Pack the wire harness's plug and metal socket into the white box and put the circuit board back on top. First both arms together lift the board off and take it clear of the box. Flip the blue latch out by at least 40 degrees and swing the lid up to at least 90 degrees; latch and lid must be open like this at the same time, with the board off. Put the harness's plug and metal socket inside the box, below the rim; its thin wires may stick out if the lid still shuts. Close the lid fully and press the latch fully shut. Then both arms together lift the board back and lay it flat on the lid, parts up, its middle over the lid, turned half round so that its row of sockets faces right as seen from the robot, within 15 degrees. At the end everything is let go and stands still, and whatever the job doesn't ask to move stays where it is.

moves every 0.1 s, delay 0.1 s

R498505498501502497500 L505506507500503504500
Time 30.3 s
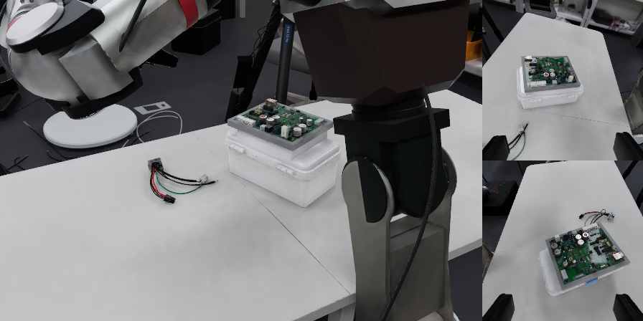C531 R561592528431558456453510588087e649558510 L463587480580547538553475419087e443557400

R497511497502503495500 L509511514500506507500
R496518493504505492500e506485503 L516519524500510513500e482488526
R494524492505507488500e506483505 L521526533499514517500e479485537
R493531488505508485500 L525530537499517520500
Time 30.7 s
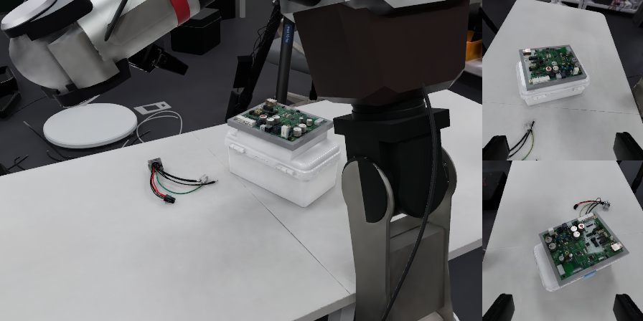C531 R559600526436568465462511592087e650555511 L469596489575561526545482413087e439556411

R490534487507509483500 L527531542500518522500
R490536486508509482500 L530530543500519522500e496502567
R489536486508509483500 L530530544500519522500e503499572
R488534485507509484500 L528532543500518521500
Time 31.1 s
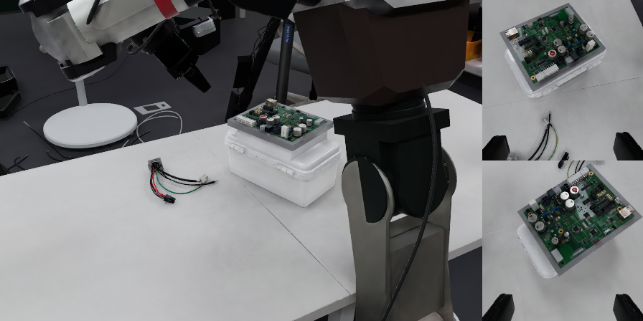C531 R556614522451585481479510597087e647556515 L479609504558581510527492404087e437557433

R488532486507508485500 L529533542500518520500
R490526489506506488500 L526534530500513515500
R491521491504505490500e474516511 L523535520500508509500e519500536
R495516496502503494500e484502514 L514529508500504504500e509496520
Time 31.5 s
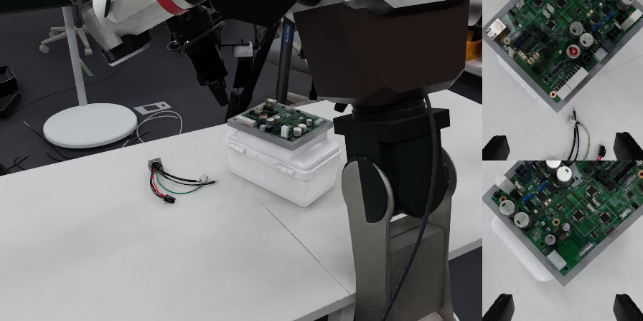C531 R552627517469595494493504600087e636569517 L490624519537593500508497400087e445560457

R498511499 L507519502
R500505501 L503509500
L502503500
hold
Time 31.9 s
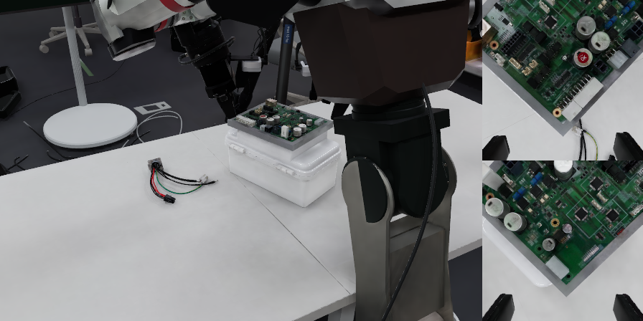C531 R551631517472596495494503600087e632570519 L493630520534594499505497400087e448560461

hold
R498510500501500500494 L502510499500500500494
R496520500501501500494 L504519499500499500494
R496521499500501499493 L506521498499500500494
R496519499499500500495e494501504 L506519499
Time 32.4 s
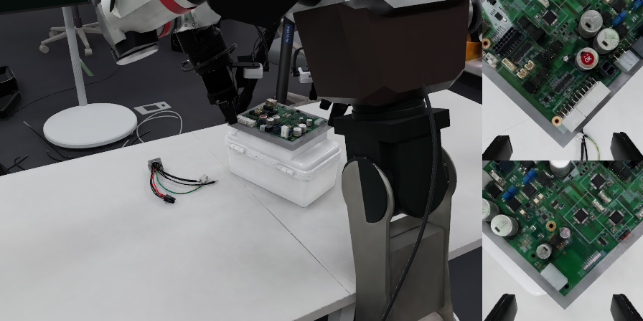C531 R550636517472596497495502600081e631572518 L494635520534594499506497400081e449562462

R495515500500500500489e495498507 L505515500500500500490e503501504
R497512502500500499491 L505512499500500500491e502499503
R496506501500500500488 L502506500500500501488
R498502500500500500488 L502502500500500500488
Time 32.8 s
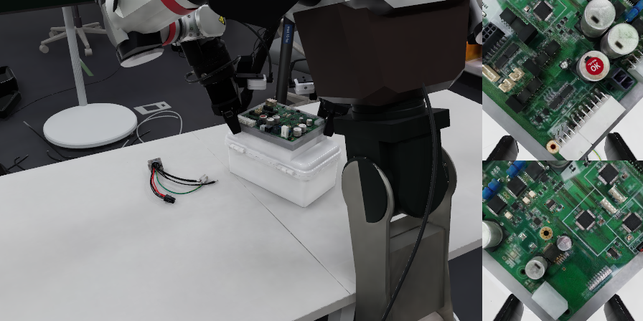C531 R548642517472596496495502600067e629573519 L496641519534594499505497400068e451563463

R498500500500500500488 L502500501500500500488
R498500500500500500488 L503500500500500500488
R497499501500500500488 L504500500500500500488
R495499500500500501488e496496508 L505499500500500499488
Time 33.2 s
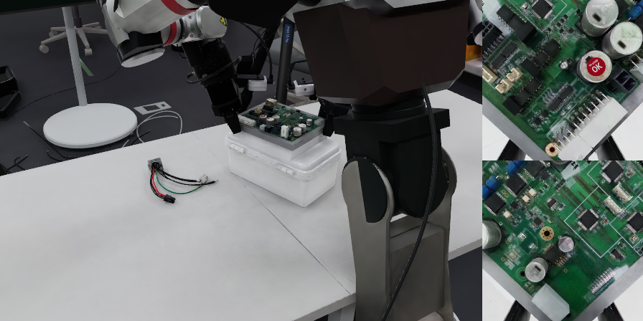C531 R548642517474596496495503600055e628573520 L496641520533594499506497400056e451563463

R494496500500500502488e497494509 L506497500500500499488
R494493501500500502488 L506495500500500498488
R493487501501500502490 L507489500500501498490
R493482501501499503494 L508484500500501498491e494489503
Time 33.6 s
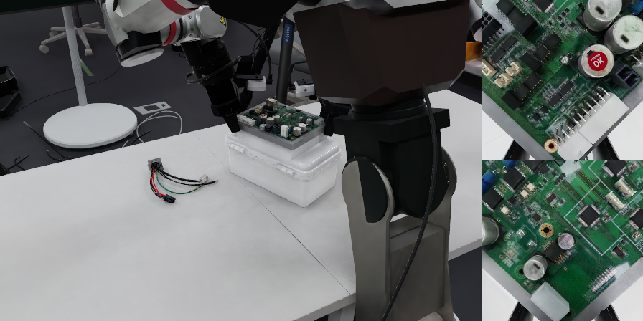C531 R549642516475597496495503600050e628571522 L495641519532595499506497400049e451563463

R493481502501499503494 L508483501501501498494e494488503
R492482502501500503494 L508484501501501498494
R492488502500500503504e498492509 L508490500500500498504
R492493502e497493508 L508495501
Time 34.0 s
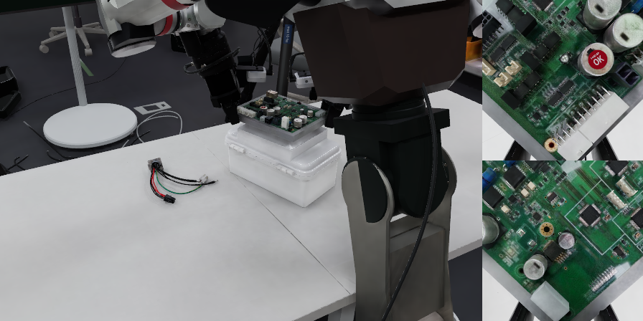C531 R549636516475597496495503600049e628570523 L495636519532595499506497400048e449559463

R492495501 L508497500
R492496501501500503500 L508497500
R492496501501500503500 L508497500
R492495501 L508497500
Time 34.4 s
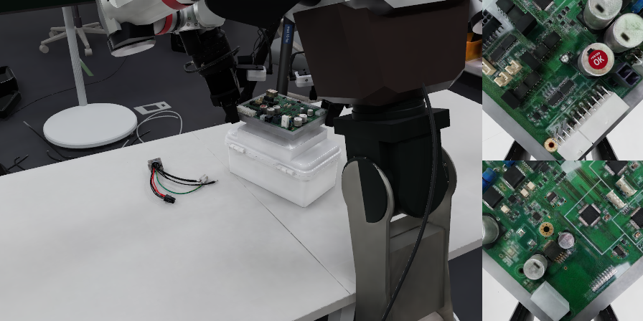C531 R549636516475597496495503600049e628568525 L495635520532595499506497400048e448559463

R492495501 L508497500
R492495501 L508497500
R492495501 L508497500
R492495501 L508497500
R492495501 L508497500
R492495501 L508497500
R492495501 L508497500
R490495498500497503500 L506497492501498498500
R487494495500495503500 L503496485501496498500
R482493489500491503500 L499496474500492498500
R479492486501488503500 L496495466500489498500
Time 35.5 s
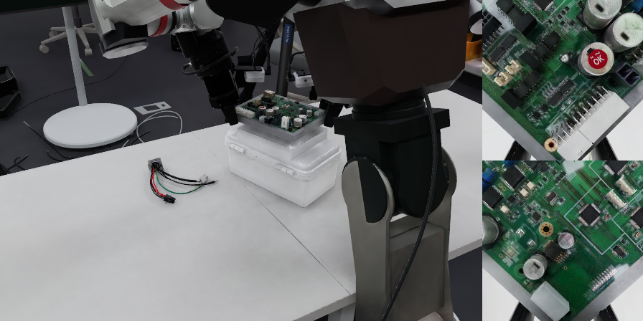C531 R547636515475597494489503599049e626568526 L493635515532595501512497401048e445558458

R475492481501484503500e474500514 L494494455501486498500
R471491478500482503500e468499516 L492493448502483498500
R468491475500481503500 L492493444501483498500
R467491474500480503500 L493494443501482498500
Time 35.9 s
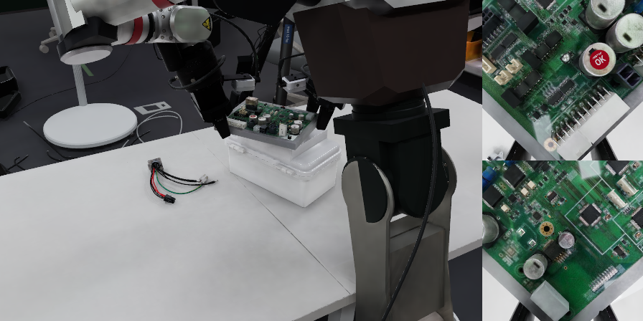C531 R540634507477597490467502594048e615569530 L487633495530595509535498407047e436552438

R465493473499479504500 L495495444502482498500
R465494471499480503500e455496510 L496496445502482497500
R464495470499481503500e450492510 L498496445501482497500
R462495469499480503500 L498497446501482498500
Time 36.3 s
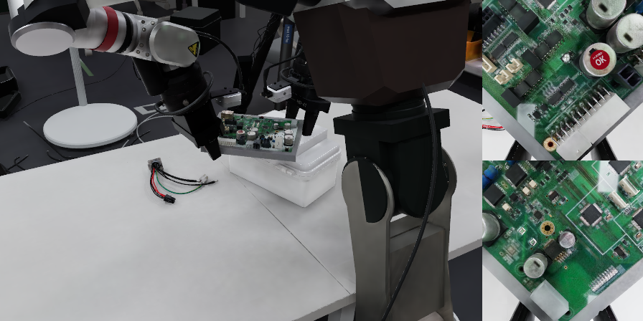C531 R527633496482597483438502578048e596571533 L480632468524595520564500423047e432538413

R462498467499480503500 L500500447502482498500e509470461
R463500465499480503500 L502502448502482497500
R469507463498483502500e455495490 L506509451501484497504
R474514463498485502500e460496488 L508515455501487497500
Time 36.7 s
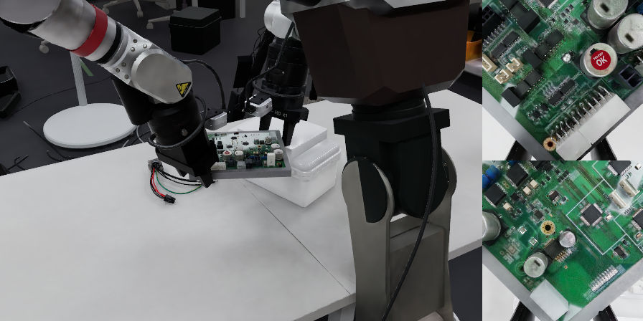C531 R515635486486597480421501561048e580571531 L477635447518595526581501441046e436529399

R482523465498489503500 L512524464502491497500
R490530465498493502504 L514531469502494497500
R498537467498496502500 L516538477502495497500
R502541468497499502500 L517542482502498498500
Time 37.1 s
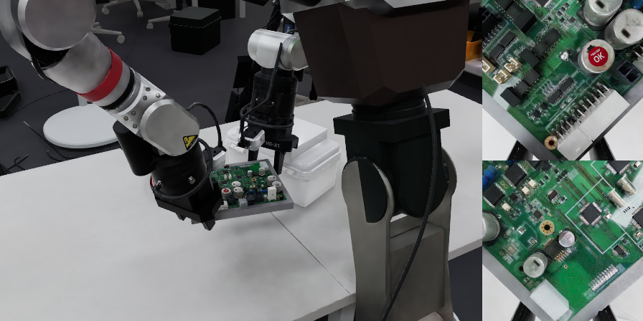C531 R511648475489597479413501549047e569574524 L479647430515595528587500451044e445535384

R505540470497500502500 L517541487502499498500
R504538472498500502500 L515539489503499498500
R502529476 L513531493503500498500
R501522479497500501500 L512523497502499498500
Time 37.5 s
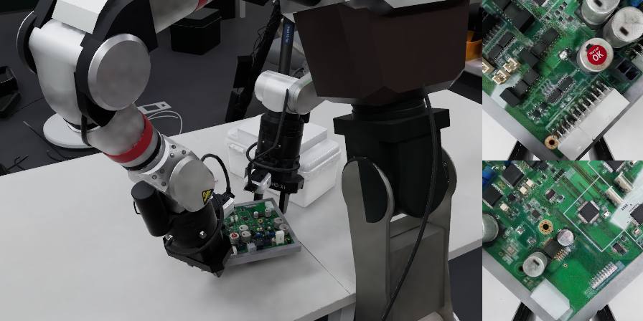C531 R514666466488597479413500549046e570581515 L483665421515595528588500452044e457548377

R498515485497500502500 L508516503503500498500e516516496
R497510488498500502500 L506512507503500498500e514514497
R494506490 L505508509502498499500
R495503490497499502500 L504506509
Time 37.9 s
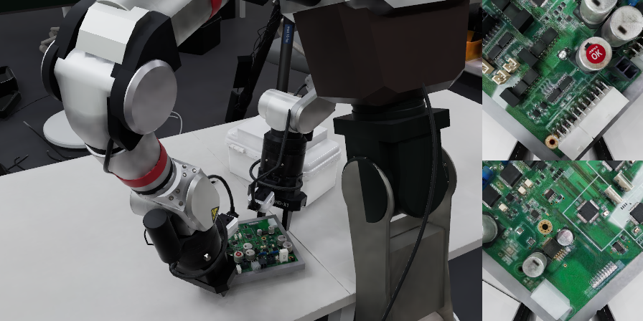C531 R515673464488597479413500549045e570584510 L484673418516595527588499452043e462554376

R495499490497499502500 L504502509503500499500
R495497490497500501500 L504499510503500498500
R496497490 L505497510503500498500
R496497490e502504495 L505497510503500499500
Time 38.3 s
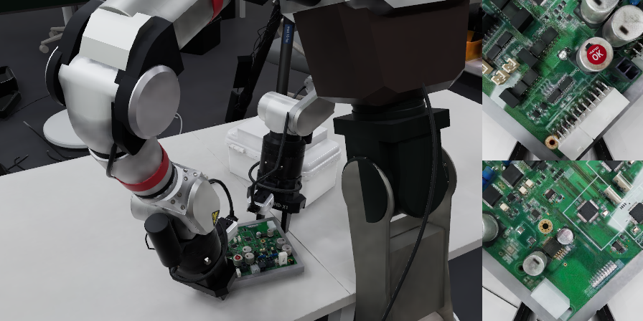C531 R515674464488597478412500548045e570584509 L484674418516595527588499452043e463556376

R496497490e502504495 L505498510503500499500
R497497490 L505498510503500498500
R497497490 L505497510503500498500
R497497490 L505497510503500499500
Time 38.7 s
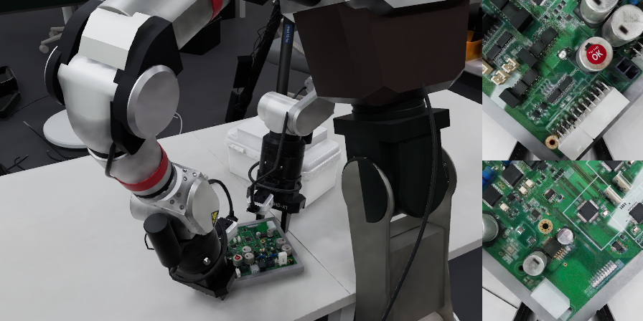C531 R515674464488597478412500548045e570585508 L484674418516595527588499452043e463556376

R497497490 L505498510503500499500
R497497490 L506498510503500499500
R497497490 L506497510503500499500
R497497490 L505497510503500498500
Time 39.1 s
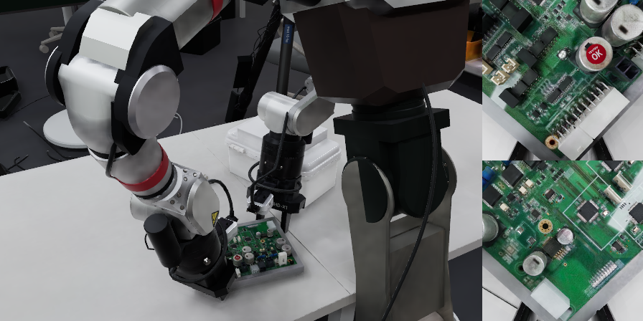C531 R515674464488597478412500548045e570585508 L484674418516595527588499452043e463556376

R497497490 L505497510503499498500
R497497490 L505498510503500499500e504502499
R497497490 L506498510503500499500
R497497491 L506497510503499498500
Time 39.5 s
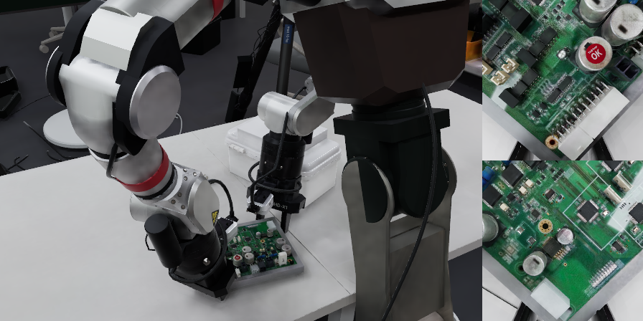C531 R515674464488597478412500548045e570585508 L484674418516595527587500451043e463556376

R497497490 L506497510503499498500
R497497490 L506497510503499498500
R499496494498500502521 L502496506503500499524
R502495498498500502521 L499495501503500499524
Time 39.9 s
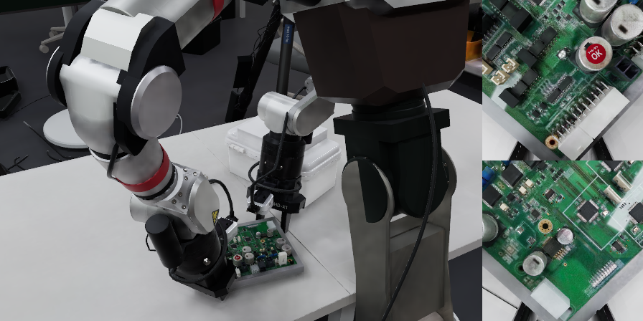C531 R515674464488597478412500548049e570585509 L484674418516595528587499452048e463555375

R500486498498500501512 L499487499501500499513
R499480500 L499479498
R498463498499502501500 L499463504500501500500e502471486
R501451499498504502500 L498451506500503501500e501461485
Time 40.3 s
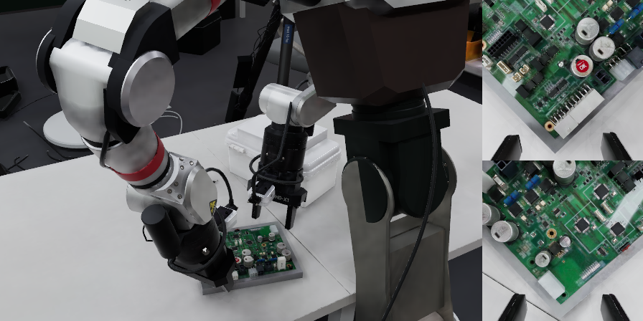C531 R515665462487596475413501549065e573583513 L484664420517594530587500450066e460549375

R503442499494506504500 L490462525500516505500
R506439499492509506500 L483478544501530509500
R509444514491509507500e536491525 L477490560503537511500
R512450527491508507500e544486528 L476499561502538511500
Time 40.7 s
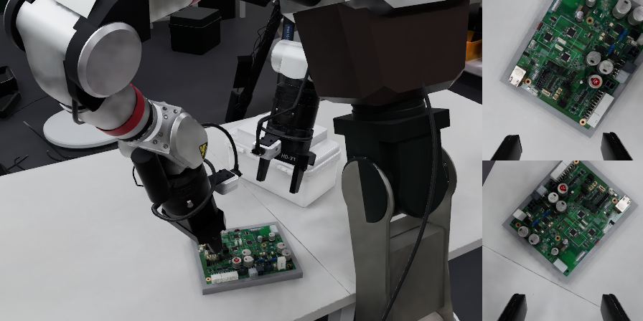C531 R517643463478592469418500558065e581579522 L479653432517595525568507427066e453543379

R516470545493507504500 L475501564503538511500e471522549
R516485554494504504500 L474501564503538512500e479522548
R515494561496503503500 L476500564502537511500
R515497561497502503500 L476500564502537511500
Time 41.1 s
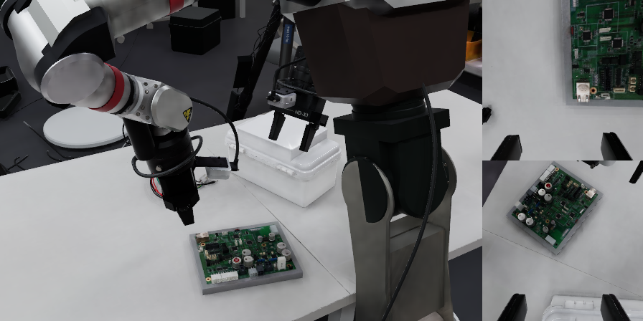C531 R524631484468586460423501563065e601568534 L468654460513598517507516402066e440553403

R514499563497502503500 L476500564503537511500
R514499562497503503500e530480505 L477501563503537511500
R514498564497503503500e525485501 L476501563503536511500
R516499562496503503500 L477500563502536511500
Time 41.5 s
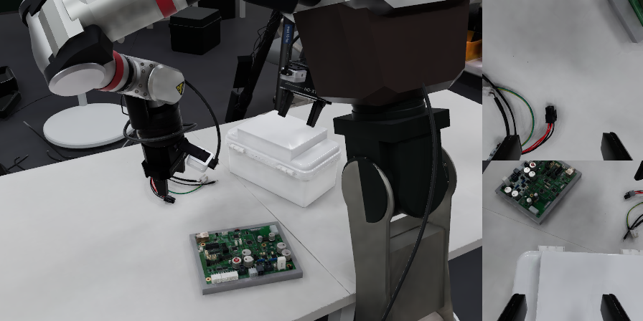C531 R531631510463582457423499564065e614559538 L458655486506599515449516415066e437558425

R518504561495503503500 L477500562502537512500
R520509559494503503500 L477500563502537511500e511509548
R521520547494503504500 L479500556501532510500e513507543
R519528533493502506500 L482499551502528509500
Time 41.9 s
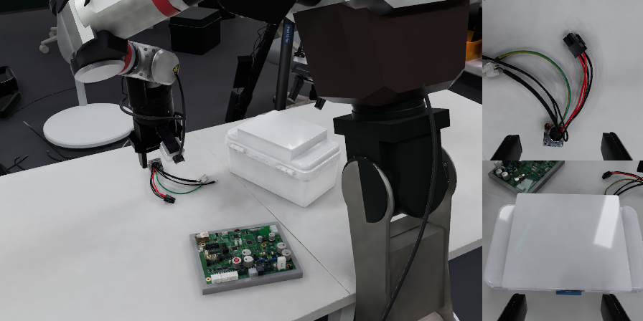C531 R538633532458577452425499566065e617558538 L450656508498599516414506450066e440561442

R516524519494501504500 L488500536501520506500
R510516512496502502500 L493500524501512503500
R503507505 L497500511501506502500
R501502501 L499499503
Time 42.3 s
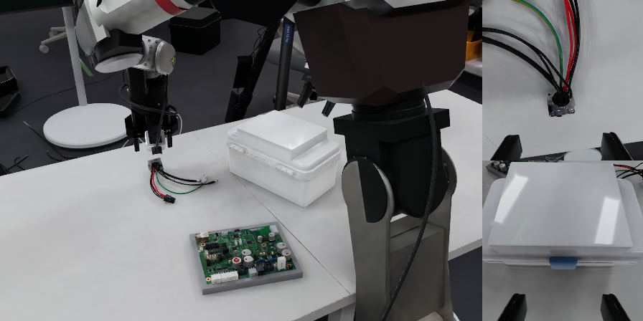C531 R543642540453571448425500567065e614564535 L445656521495598518403500475066e444562453

hold
hold
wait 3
R498508497499500500495 L500507501500500500494
R496515494499500500495 L500513503500501500494
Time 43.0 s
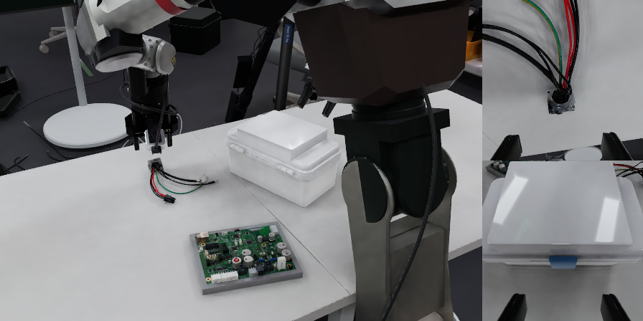C531 R543642540453571448426500567064e613565535 L445656522495598519403499475065e445562454

R493523491 L501519503
R492528490500500501500 L501522503
R493524490499501501500 L501521503
R495518492498501501500 L501518502
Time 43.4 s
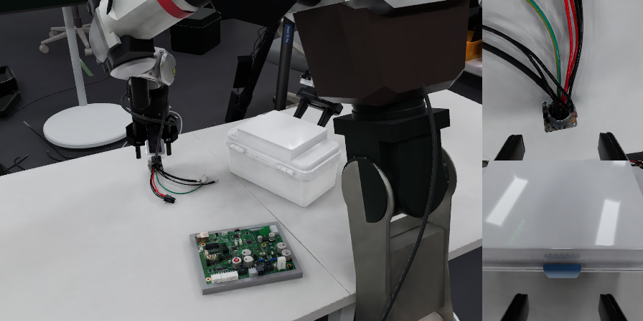C531 R539653536452569447426500567060e606571532 L445665524495598519403499476061e450566457

R494514493498500502500 L501515503
R493512492497500502500 L501515503
R493510493497500502500 L501513503
R493508494498500502500 L501511503
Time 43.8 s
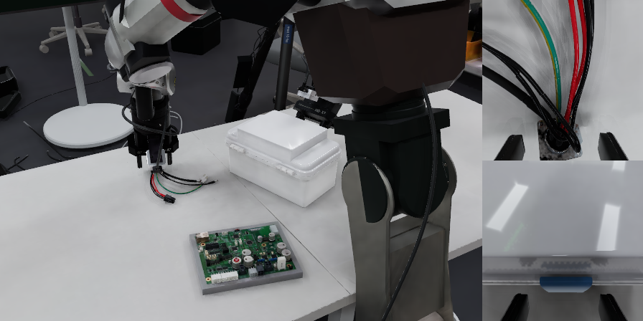C531 R537658533450566444426501567060e601575530 L445671524495598518403499477061e455570461

R496504498499500502493 L501505503500501499493
R498500500500500501493 L501501502500501499493
R499499501500501500486 L500500501500500500486
R500500501500500500486 L501500501500500500486
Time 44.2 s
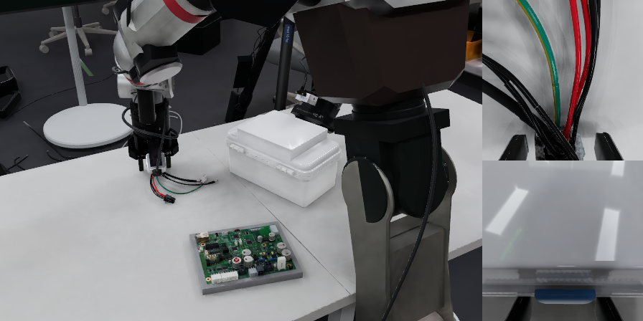C531 R536659531448564443426500567052e597576528 L444673525495598518403500477052e458571463

R501501501500500500486 L501500501500500500486
R499500501500500500486 L501500501500500500486
R498499500500500500489 L500500500500500500486
R499499500500500500491 L500500500500500500486
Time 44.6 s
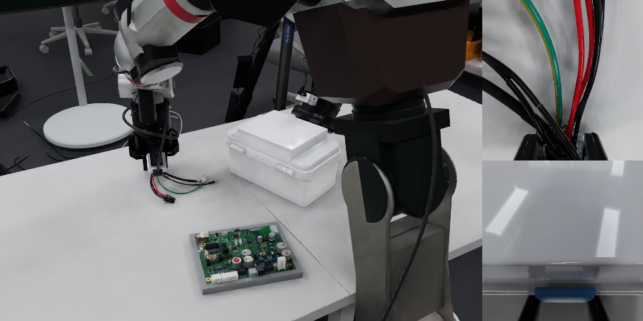C531 R536660531448564443426500567037e597576528 L445673525495598518403500477035e459571463

R500500500500500500493 L500500500500500500493
R501500501500500500493 L500500500500500500493
L500500500500500500493
hold
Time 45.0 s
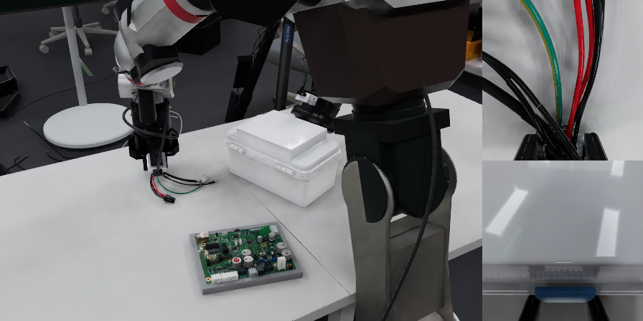C531 R536659531448564443426500567037e597576528 L445673525495598518403500477035e458571463

hold
R501499502505500495490 L500496500
R503498503510500491490 L500492500
R505498502514499489490 L499488499
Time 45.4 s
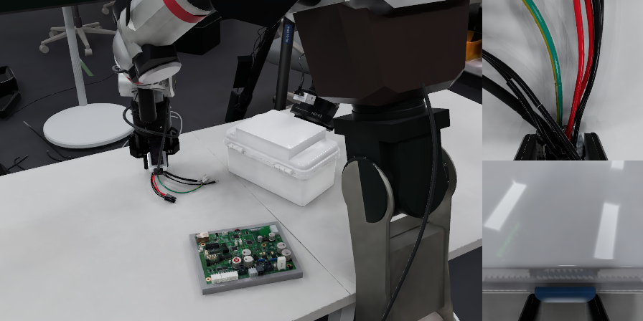C531 R536659533452570447427501568037e600574530 L445671525495598519403500477035e457570462

R506498502515499487490 L499485499
R505496502515498487490 L499484498
R505496502515498487490 L499483498499499499490
R504496502515498487490 L500483496499498498490
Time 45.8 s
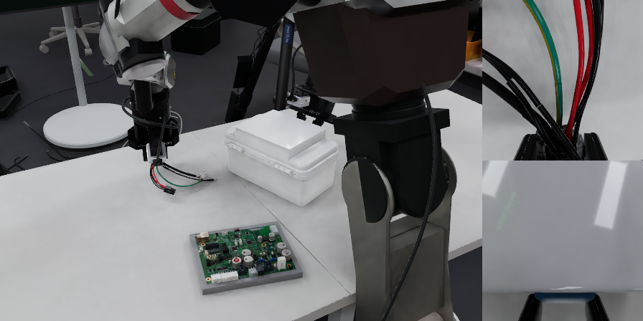C531 R538658535468588465427501568037e607567535 L445665525496598518403500477035e452567459

R504496502516498487490 L501482497499497497490
R504495502516499487490 L502481493498496495490
R504495502515499486490 L502478491498495494490
R502496501512498489490 L503476487497493492490
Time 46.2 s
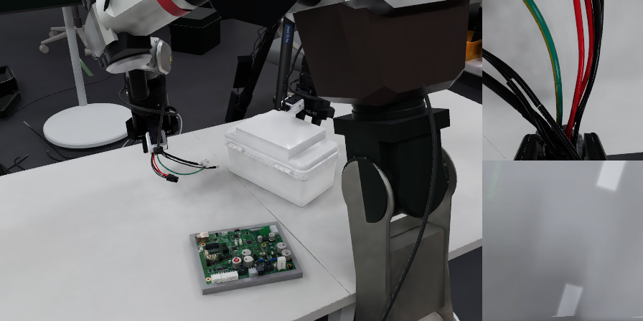C531 R540655536490599489427500569037e602561540 L446656522502599515404506471035e446562455

R501497500510498492490 L505474483495491489490
R501498499506499495514 L505472482495490488490
R500500498502499498509 L505472482495489488490
R499501498496499504500 L506473482495489488490
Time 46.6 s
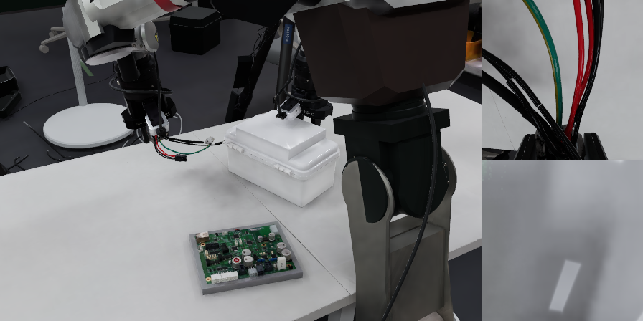C531 R541654537498600498426500568043e598560540 L449646516515598510411518459035e440557450

R499502499490500509500 L507472482495489488490
R503503502487501511500 L508473483494489487490
R502503501487501512500e522506494 L508474484494489487490
R502502501493501506493e513506495 L509476486495489487490
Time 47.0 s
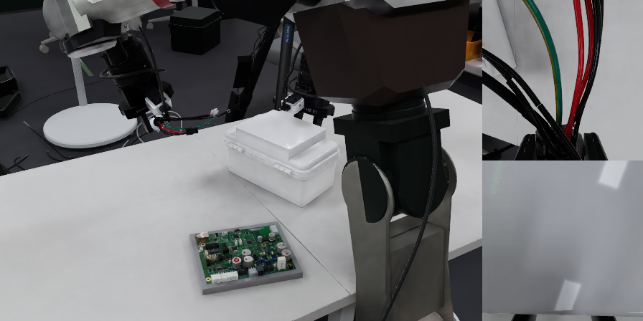C531 R540655536483597481425500566046e603560540 L453633508535593505426531441035e436552443

R502502501498502501493 L509478487495489487490
R500501500500500500486 L510479488494488487490
R501501499500500500488 L511479489494488487490
R501499500506500494491 L512481490494489487490
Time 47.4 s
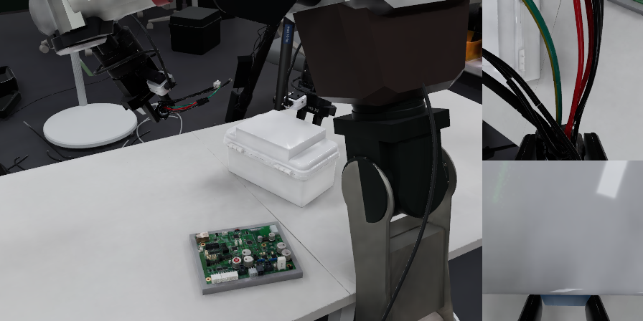C531 R540655537482596480426500568037e604561539 L458623503552585505444539426035e434549438

R502497501513500488493 L512482491494489487490
R502496501514499488493 L512482492495489487490
R501497500513499489490 L512483492495489487490e496491489
R501499500507499494515 L513484492494489486490e496491490
